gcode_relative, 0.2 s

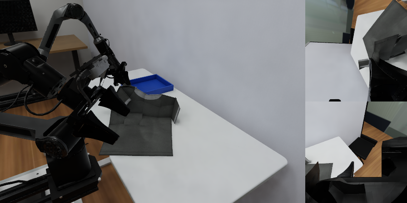R 99 -397 351, 61 -54 -58, -62 -78 8, 100. L 331 81 190, 11 -90 -43, -23 39 -89, 12. Camera -19 -734 602, 45 74 -50, 85 -52 0

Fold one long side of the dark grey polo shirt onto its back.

T2 G91 G1 X-1.7 Y17.1 Z-22.1 A1.5 B-0.7 C-0.1 S0.0
